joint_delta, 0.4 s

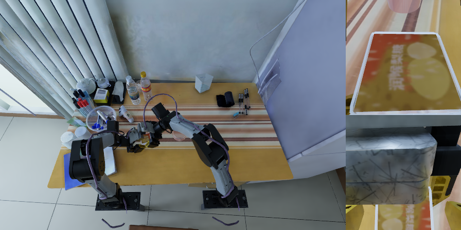R joints 39 122 88 -31 -44 -54, 300 133 81, -20 73 -65, 97 25 -2, 83. L joints 6 101 42 -20 56 75, 294 152 38, 19 -81 -55, -97 -24 1, 55. Camera -80 -13 971, 50 0 -87, -2 -100 -1

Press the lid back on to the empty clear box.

R500500500501499500491 L500500500500499500490
